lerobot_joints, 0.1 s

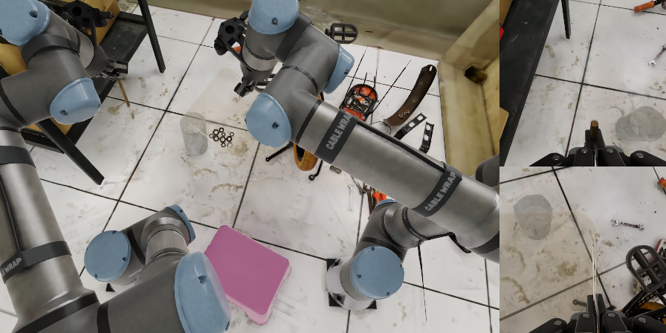R joints -29 -81 -96 -77 77 1, 410 6 387, 33 12 -94, 81 -55 22, 5. L joints -56 -56 -112 -78 74 30, 400 345 409, 49 -1 -87, 0 -100 1, 5. Camera -137 -13 978, 47 1 -88, 6 -100 2
{"right_j1.pos": -28.7, "right_j2.pos": -81.0, "right_j3.pos": -95.9, "right_j4.pos": -77.2, "right_j5.pos": 76.6, "right_j6.pos": 1.3, "right_grip.pos": 5, "left_j1.pos": -56.5, "left_j2.pos": -55.6, "left_j3.pos": -112.3, "left_j4.pos": -77.7, "left_j5.pos": 73.9, "left_j6.pos": 29.8, "left_grip.pos": 6}

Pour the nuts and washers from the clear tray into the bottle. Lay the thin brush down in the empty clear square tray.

{"right_j1.pos": -29.7, "right_j2.pos": -96.3, "right_j3.pos": -83.6, "right_j4.pos": -70.2, "right_j5.pos": 73.7, "right_j6.pos": -7.9, "right_grip.pos": 0, "left_j1.pos": -56.5, "left_j2.pos": -55.6, "left_j3.pos": -112.3, "left_j4.pos": -77.7, "left_j5.pos": 73.9, "left_j6.pos": 29.8, "left_grip.pos": 0}
